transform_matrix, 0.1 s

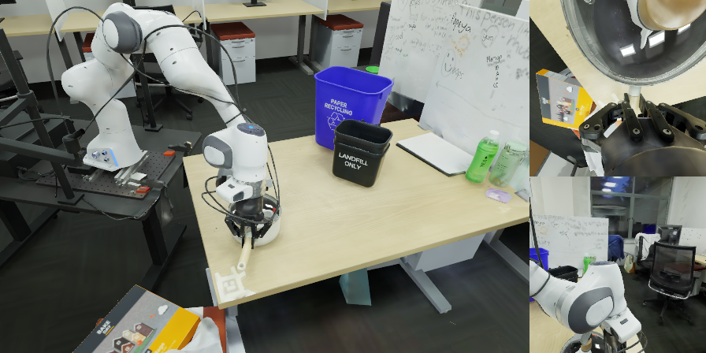R 595 -360 68, 1 -21 -98, 100 8 -1, 23. Camera 769 -1012 815, -15 78 -60, 98 19 0
matrix: -0.084 0.996 0.011 0.595 0.974 0.084 -0.212 -0.360 -0.212 -0.007 -0.977 0.068; gripper: 0.023

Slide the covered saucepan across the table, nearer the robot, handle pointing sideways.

matrix: -0.067 0.998 0.009 0.583 0.982 0.068 -0.177 -0.351 -0.177 -0.003 -0.984 0.068; gripper: 0.000
